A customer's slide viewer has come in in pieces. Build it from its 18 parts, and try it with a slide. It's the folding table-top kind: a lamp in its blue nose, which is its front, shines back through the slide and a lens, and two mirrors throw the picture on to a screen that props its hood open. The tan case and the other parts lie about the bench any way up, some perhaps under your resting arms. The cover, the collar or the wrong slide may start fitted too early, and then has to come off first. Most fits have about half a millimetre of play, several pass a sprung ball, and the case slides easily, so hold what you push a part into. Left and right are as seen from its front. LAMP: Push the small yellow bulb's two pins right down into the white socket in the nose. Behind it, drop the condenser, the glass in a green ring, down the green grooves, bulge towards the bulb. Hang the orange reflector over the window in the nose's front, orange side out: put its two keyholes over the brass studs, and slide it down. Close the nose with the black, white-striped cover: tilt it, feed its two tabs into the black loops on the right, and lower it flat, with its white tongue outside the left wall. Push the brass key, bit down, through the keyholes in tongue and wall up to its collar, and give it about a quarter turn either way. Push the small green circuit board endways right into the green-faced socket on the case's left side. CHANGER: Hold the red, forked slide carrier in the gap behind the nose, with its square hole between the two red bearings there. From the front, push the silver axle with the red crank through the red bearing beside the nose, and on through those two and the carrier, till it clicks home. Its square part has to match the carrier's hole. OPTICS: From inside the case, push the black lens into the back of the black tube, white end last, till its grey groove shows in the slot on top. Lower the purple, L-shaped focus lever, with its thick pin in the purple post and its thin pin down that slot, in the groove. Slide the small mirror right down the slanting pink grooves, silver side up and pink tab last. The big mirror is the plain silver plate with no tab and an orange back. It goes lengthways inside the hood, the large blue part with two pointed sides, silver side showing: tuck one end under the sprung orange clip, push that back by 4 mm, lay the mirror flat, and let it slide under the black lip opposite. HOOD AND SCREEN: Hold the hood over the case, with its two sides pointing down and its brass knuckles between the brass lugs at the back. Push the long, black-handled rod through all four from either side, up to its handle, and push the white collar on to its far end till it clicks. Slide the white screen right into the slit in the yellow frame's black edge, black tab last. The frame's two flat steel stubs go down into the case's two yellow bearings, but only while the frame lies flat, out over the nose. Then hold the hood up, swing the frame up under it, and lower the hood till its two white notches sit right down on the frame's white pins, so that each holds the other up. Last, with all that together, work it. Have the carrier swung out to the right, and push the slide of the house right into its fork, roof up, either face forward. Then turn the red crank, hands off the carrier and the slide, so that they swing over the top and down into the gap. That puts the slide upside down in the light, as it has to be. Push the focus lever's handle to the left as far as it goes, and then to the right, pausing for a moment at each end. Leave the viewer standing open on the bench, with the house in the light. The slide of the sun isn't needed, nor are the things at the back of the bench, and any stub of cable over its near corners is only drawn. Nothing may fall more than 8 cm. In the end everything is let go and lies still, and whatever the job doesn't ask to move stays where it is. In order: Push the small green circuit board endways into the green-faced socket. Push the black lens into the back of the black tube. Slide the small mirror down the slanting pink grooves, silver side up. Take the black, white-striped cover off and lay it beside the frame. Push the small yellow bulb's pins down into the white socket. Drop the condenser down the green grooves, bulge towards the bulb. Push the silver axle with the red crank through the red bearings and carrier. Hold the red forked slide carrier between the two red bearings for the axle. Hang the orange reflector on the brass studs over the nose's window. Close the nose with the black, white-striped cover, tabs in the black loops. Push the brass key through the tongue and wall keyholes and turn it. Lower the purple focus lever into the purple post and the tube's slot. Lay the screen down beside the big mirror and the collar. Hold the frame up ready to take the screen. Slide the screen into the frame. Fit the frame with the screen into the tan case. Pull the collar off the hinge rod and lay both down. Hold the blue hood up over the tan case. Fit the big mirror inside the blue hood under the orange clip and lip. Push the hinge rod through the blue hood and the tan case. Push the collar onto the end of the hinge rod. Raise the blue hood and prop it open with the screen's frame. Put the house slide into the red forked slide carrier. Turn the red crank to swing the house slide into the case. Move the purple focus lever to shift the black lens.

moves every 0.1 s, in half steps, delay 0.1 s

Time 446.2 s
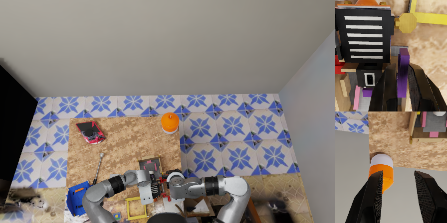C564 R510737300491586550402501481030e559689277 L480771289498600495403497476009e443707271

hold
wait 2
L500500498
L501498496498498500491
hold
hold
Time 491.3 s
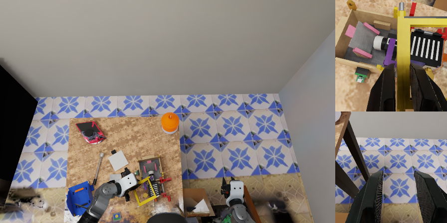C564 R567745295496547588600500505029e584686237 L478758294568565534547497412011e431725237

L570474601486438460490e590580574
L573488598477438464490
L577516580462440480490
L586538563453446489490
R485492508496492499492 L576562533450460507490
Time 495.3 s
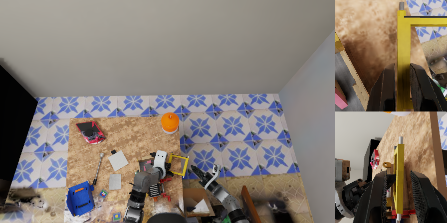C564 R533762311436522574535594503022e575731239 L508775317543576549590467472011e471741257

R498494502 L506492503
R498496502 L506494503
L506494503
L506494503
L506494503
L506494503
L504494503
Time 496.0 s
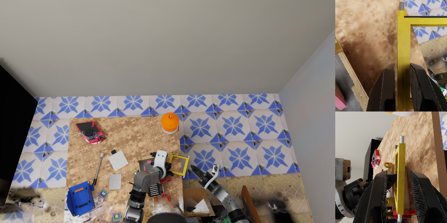C564 R533762311436521574535594503022e575731239 L508774317544576549590467471011e472741258

L504496503
hold
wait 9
R498504500
R496508499500502502500
R496508499
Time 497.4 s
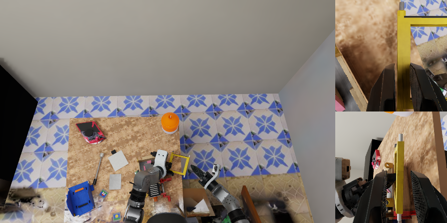C564 R533762311436521574534594503022e574732239 L509773317544575549590466471011e472741258

R496506499e490512497
R500504498e492508497
R500504498
R504506499
R502506498
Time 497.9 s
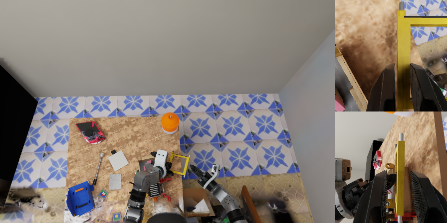C564 R532762311436520574533594503022e573733239 L509773317544575549590466471011e472741258

R500506498
R500504498
R500504498
hold
hold
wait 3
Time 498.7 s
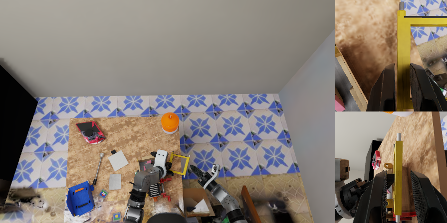C564 R532762311436521574534594503022e573733239 L509773317544575549590466471011e472741258

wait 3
R495500503
R493502509
R493502509
R491504509e479518503
R489508508e476522500
R491504509
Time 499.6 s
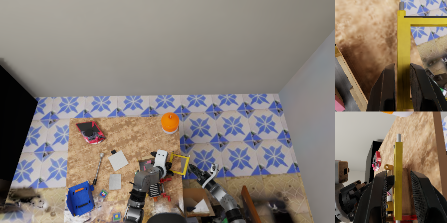C564 R530763313436520574533595503022e571735239 L509773317544575549590466471011e472741258

R497506510
R490502513
R490502511
R489504508e481514505
R486502510e477516507
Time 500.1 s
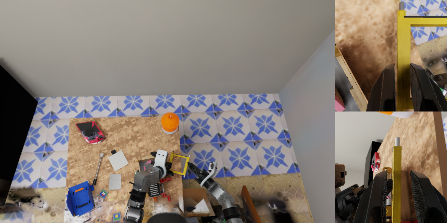C564 R529764315437520575534594503022e568737241 L509773317544575549590466471011e472741258

R490500511
R494500511
R488502510
R488500510
R491500505
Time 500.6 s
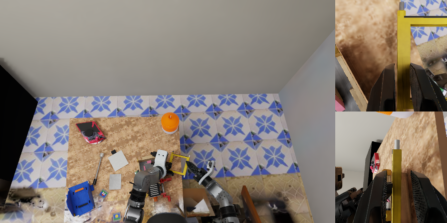C564 R528765317437521575534594503022e565739242 L509773317544575549590466471011e472741258

R494500501
R492498501502498500479
R492498501502498500479
R494498501500498500491
R494500501500498500493
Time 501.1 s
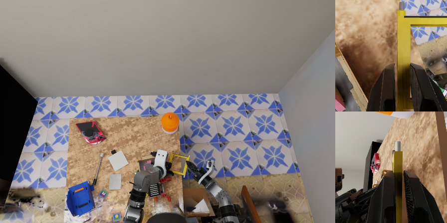C564 R527765317436520575533594503008e565739242 L509774317544575549590467471011e472741258

R494500501500498500493
R494500501500498500493
R494498501
R494498501
R496498499
R496500499
R496498501
R496500499
R496500499
R496498499
R496498499
R496498501
R496500499
R496500499
R496498499
R496498501
R496500499
R496500499
R496498501
R496498499
R496500499
R496498499
R496500499
R496500499
R496498499
R496498501
R496498499 L500502498
R496500499 L498504498500500502490
R496500499 L498502500500500502514
R496498499 L498502500500500502512
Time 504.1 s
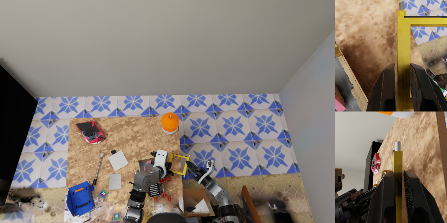C564 R527765317436520574533594503008e565739243 L509774317544575549590467471012e472741258

R496500499 L498502500500500502509
R496498501 L492504503
R496496501 L490504503
R496498501 L490504503
R496496501 L484494498
R496496501 L479486491
R496498499 L474472482
